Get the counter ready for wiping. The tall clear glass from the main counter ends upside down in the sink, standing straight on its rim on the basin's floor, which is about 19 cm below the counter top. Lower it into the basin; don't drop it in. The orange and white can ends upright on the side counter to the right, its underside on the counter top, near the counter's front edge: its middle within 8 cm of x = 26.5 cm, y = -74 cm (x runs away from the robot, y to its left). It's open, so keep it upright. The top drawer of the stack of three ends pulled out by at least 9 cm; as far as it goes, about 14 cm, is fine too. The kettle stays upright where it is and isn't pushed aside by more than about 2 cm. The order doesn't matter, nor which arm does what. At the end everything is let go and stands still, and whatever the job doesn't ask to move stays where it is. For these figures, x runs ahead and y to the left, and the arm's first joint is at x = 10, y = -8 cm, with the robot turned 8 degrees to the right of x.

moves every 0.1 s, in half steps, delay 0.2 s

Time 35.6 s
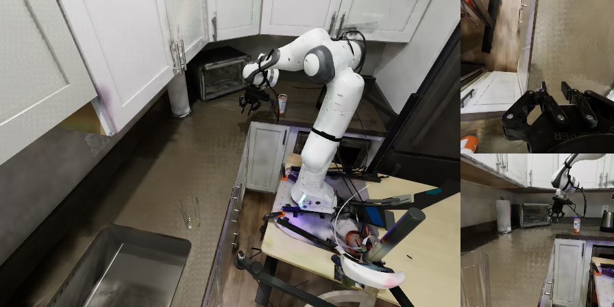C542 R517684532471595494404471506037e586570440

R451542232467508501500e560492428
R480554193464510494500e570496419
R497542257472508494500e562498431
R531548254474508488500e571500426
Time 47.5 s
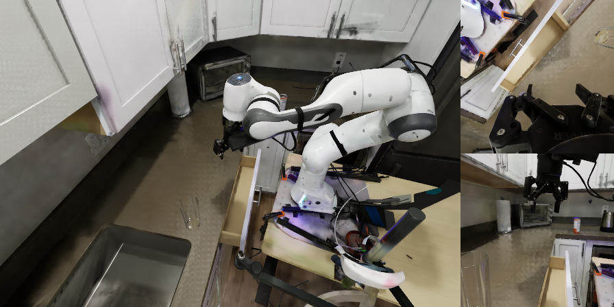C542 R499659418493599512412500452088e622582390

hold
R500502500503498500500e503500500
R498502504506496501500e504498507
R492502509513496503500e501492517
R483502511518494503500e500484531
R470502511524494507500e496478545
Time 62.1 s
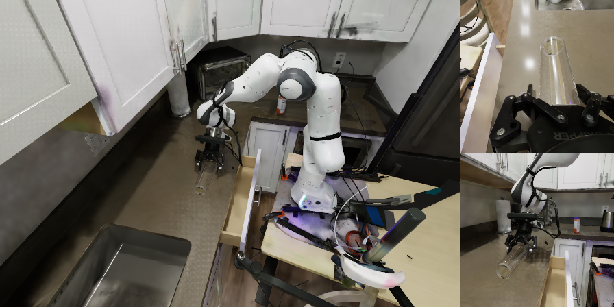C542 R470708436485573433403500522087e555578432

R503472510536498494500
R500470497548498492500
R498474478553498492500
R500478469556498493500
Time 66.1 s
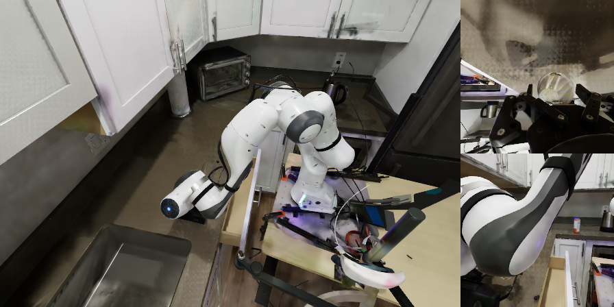C542 R466710418518564575403500523087e543592396

R503500510497498500500
R505500522
R506500523497496500500
R509502521496496498500
R509504514494496499500
R508504506494496499500
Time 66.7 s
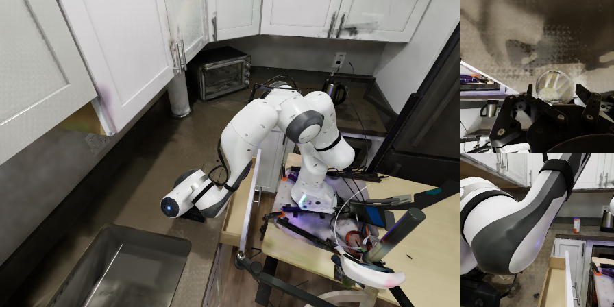C542 R466710421518562576403499523087e543592396

R505504503493496501460
R505504503493496501460
R505504503493496501460
R507504502493496501460
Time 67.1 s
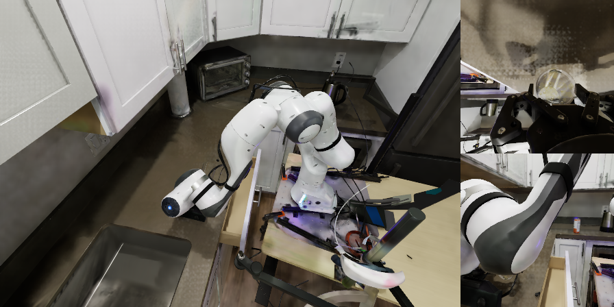C542 R466710422518562577403500523079e543592396

R507502502493496501460
R506502501494498499460
R504502502494500499460
hold
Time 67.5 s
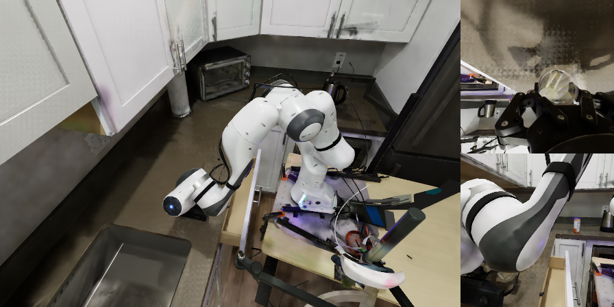C542 R467710422516563576402499521065e544591397

hold
R502502496
R501502494
R498472488493500501490
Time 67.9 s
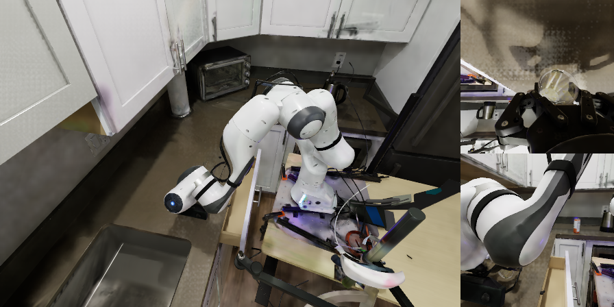C542 R467710423516564575402500521065e545590398

R496444483484500503490
R485418460469502507490
R481398443456502510490
R476404429452502511490
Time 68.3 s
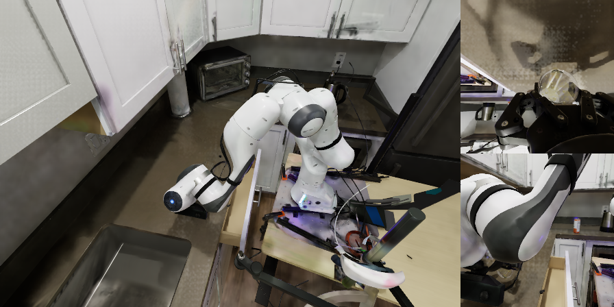C542 R466708421515567572402500520065e546588400

R475418422451502509490
R482444434462502508490
R478460433464502506490
R473466426464502506490
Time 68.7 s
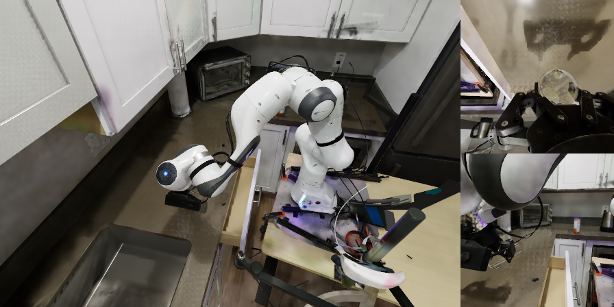C542 R461695411511583554402499521065e553581406

R472472432468502505490
R467466429465502505490
R462464422464502506490
R463466427465502505490
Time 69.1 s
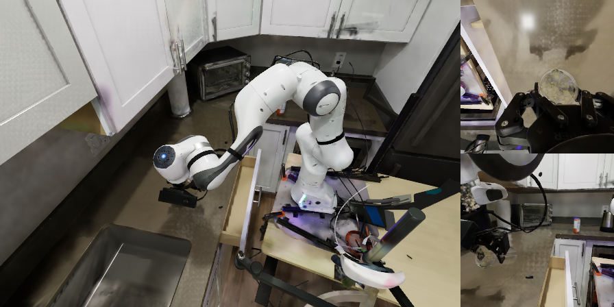C542 R458691400507592538402499521065e556579409

R462464422465502505490
R460466417464502506490
R461470421467502507490
R460472417464502506490
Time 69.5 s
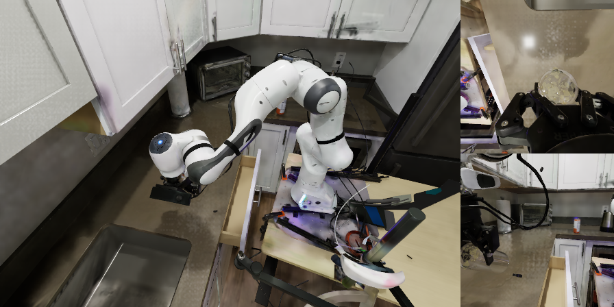C542 R454688390504598521402500521065e557578410

R459472412464502506490
R458474415465502505490
R456478412465500505490
R452482407464500506490
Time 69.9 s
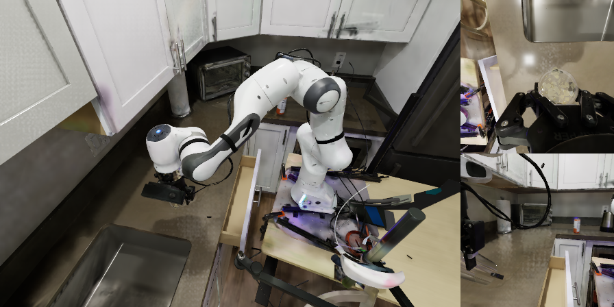C542 R449684378500600503402499522065e557578411

R449486407464502506490
R447492404465502505490
R446496400464502504490
R443498396464500504490
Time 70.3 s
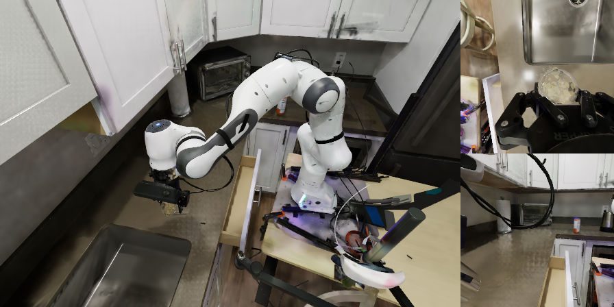C542 R444681366495599485402499522065e556579411

R454500422474500503490
R454504422474500503490
R450504414471502503490
R447506401468502503490
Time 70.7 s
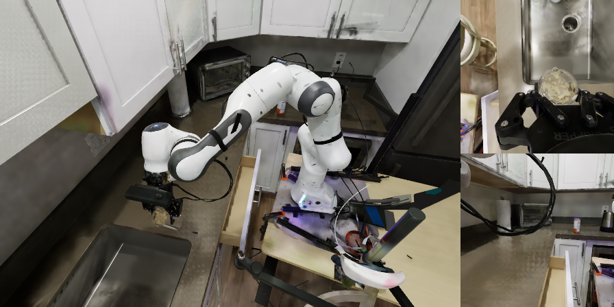C542 R439680354492595470402499521065e552581410

R454506419476502502490
R451510416476500502490
R449514410473500502490
R446516400470500504490
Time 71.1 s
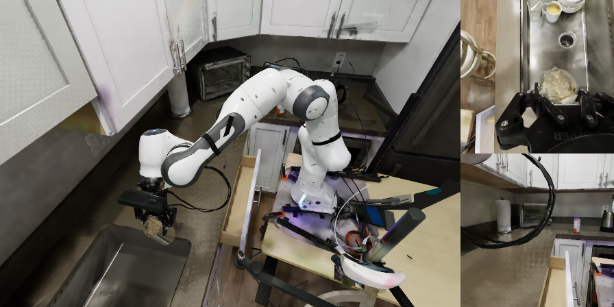C542 R435680343490591459402499522065e548584408

R453516417476502502490
R454526416477502501490
R452532413476502502490
R450540404473500502490
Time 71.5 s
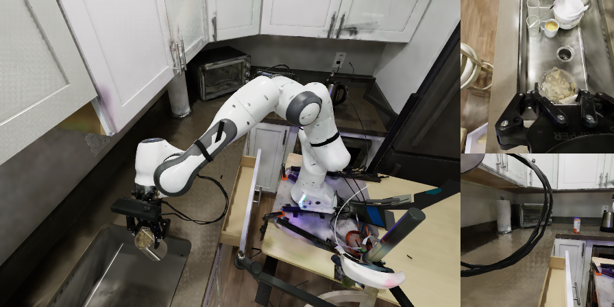C542 R430683333487585449402498522065e543588406

R456534422477500501490
R460550432480502501490
R462564441482502500490
R466576440482502500490
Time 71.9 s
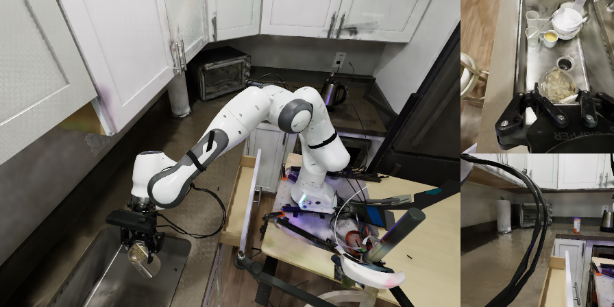C542 R426688323486580442402498522065e537595404

R471562449485502497490
R474570459487502497490
R478574467490502498490
R480586472490502498490
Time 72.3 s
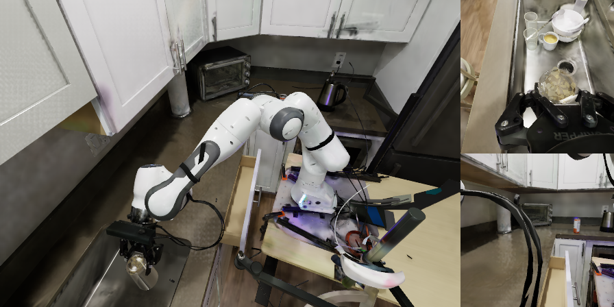C542 R423698318485577438402499522065e531601403

R484570474492502499490
R485574476492502499490
R485578476492502499490
R487584477492502496490
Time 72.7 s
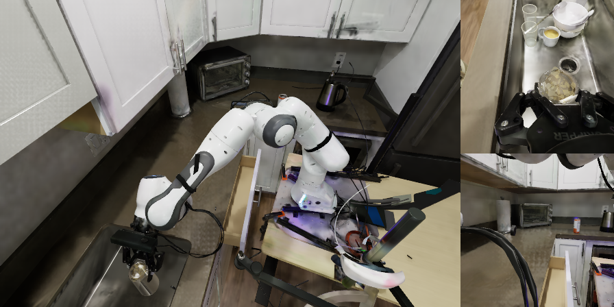C542 R422709317485576437402499522064e527608402

R487572477492502496490
R487566477492502496490
R487556477493502498490
R488550476493502498490
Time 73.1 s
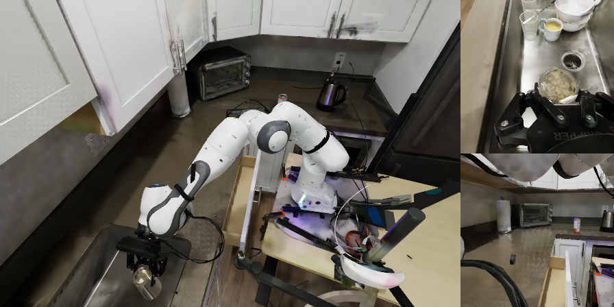C542 R422721317485576437402499522064e523614402

R489544478493502498490
R489538478493502498490
R491534479493502498490
R489530480493502498490
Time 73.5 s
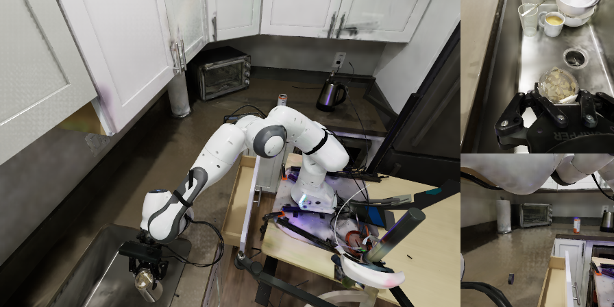C542 R422727317485576437402499522064e521619401

R491528479493502498490
R492526481493502498490
R492528481493502498490
R492522481493502498490
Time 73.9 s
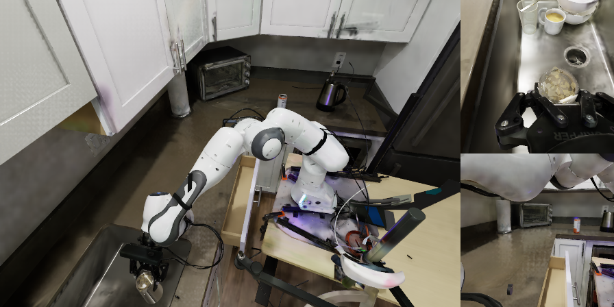C542 R422731317485576437402498521064e520621401

R492518481492502496490
R493512482493502495490
R495510481495502497490
R495508481495502497490
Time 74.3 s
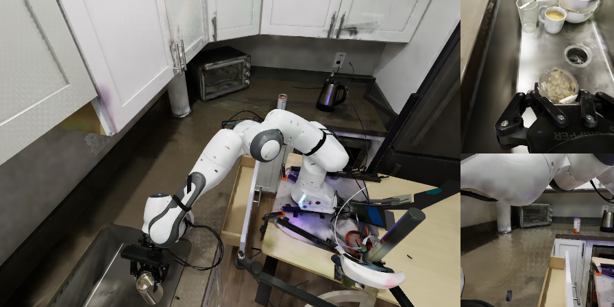C542 R421733317485576437402498521064e519623401

R498508481495502497490
R499508483495502497490
R500508487
R500504490
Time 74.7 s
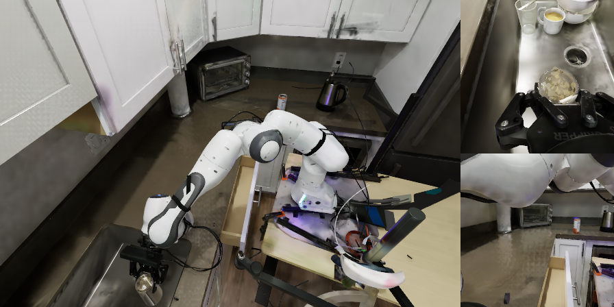C542 R421733316484575436403499522064e519624401

R501502494
R504502499
R504502502
R505502503
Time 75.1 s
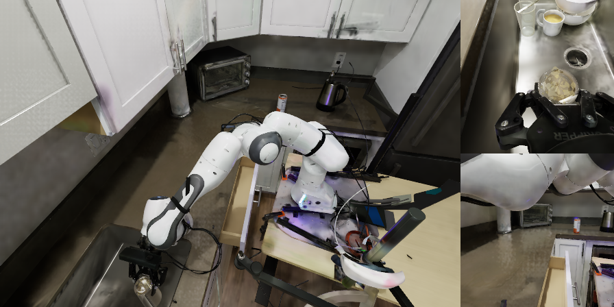C542 R420734314484574435403500523064e519626400

R504502505
R504502505
R502502506
R502502506
R502502506
R501502504
R501502504
R503502503
R503502503
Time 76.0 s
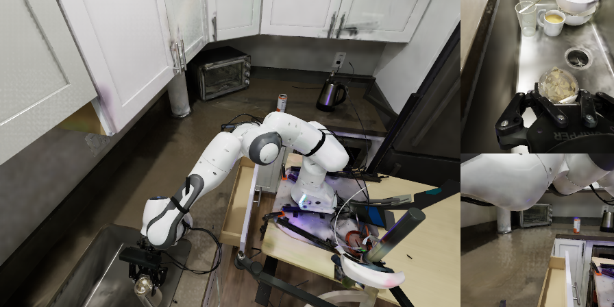C542 R420734314485574434403500523064e519626400

R503502503
R503502503
R503502503
R503502503
R503502503502500499524
R503502503502500499524
R503502503502500499524
R503500500500500500515
R503496495500500500505
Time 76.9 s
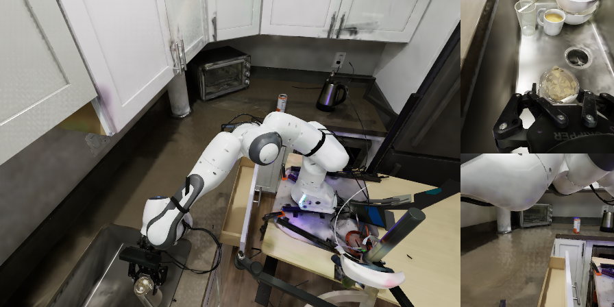C542 R420734315485574435403500523078e519626400

R503494495
R502494496
R500496497
hold
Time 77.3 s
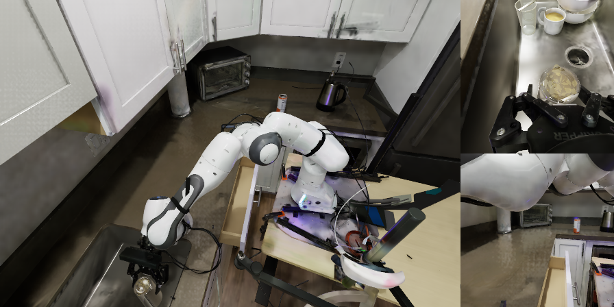C542 R421735315485574435403500522087e519626400

hold
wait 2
R504476517
R508452535
R512418555
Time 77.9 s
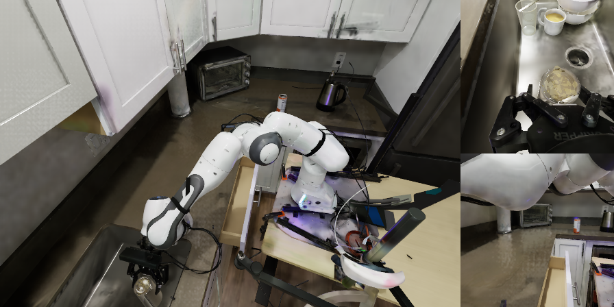C542 R421734315485574435402500522087e519625401

R518392568
R523376566
R530368558
R530390540
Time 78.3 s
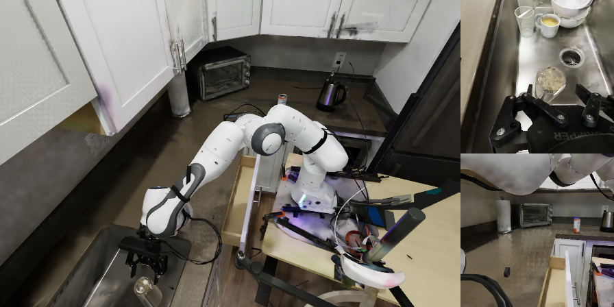C542 R420724321484574435403499523087e521616405

R527414527
R524450514
R518474506
R513492503
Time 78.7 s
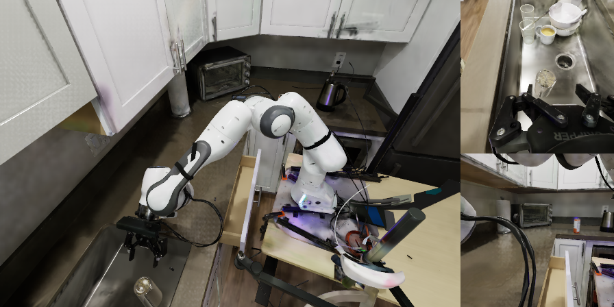C542 R422706328484574435403498523087e527604410

R506498501
hold
hold
R499496498
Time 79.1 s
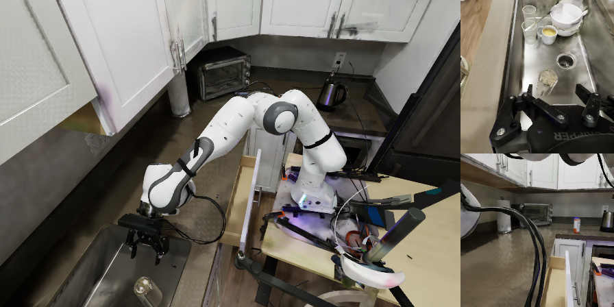C542 R424705328484575435403499522087e529601410

R499494498
R497494497
R497496497
R497498497
R497498497
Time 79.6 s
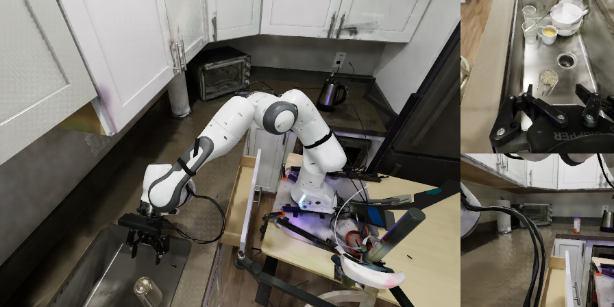C542 R424705329485574435403500523087e529601411

R496500498
R496500498
R496500498
hold
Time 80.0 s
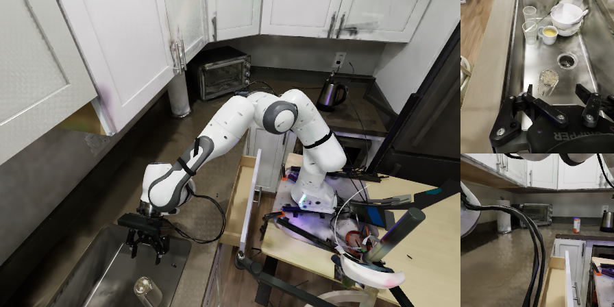C542 R424704328485574435403500523087e529601411

hold
hold
R497504500
R497504500
R497504500
R497504500
R497504500
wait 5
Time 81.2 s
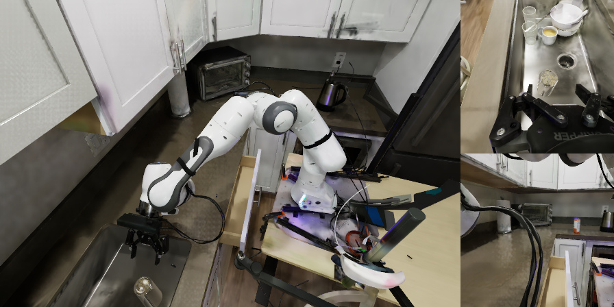C542 R424704328485574435403500523087e529602411

hold
hold
hold
hold
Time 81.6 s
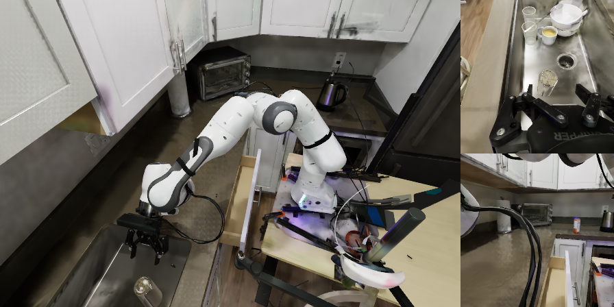C542 R424704328485574435403500523087e528602411

hold
hold
hold
hold
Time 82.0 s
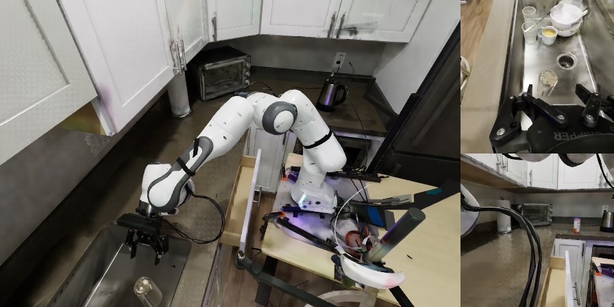C542 R424704328485574435403500523087e528602411

hold
hold
hold
hold
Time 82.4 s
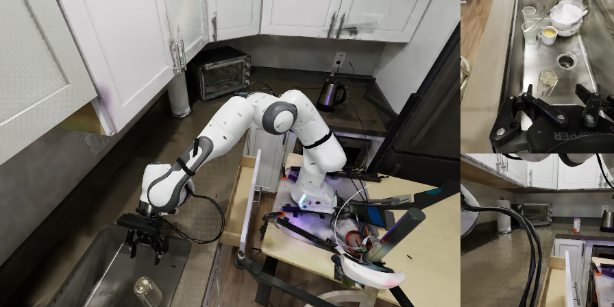C542 R424704328485574435403500523087e528602411

done
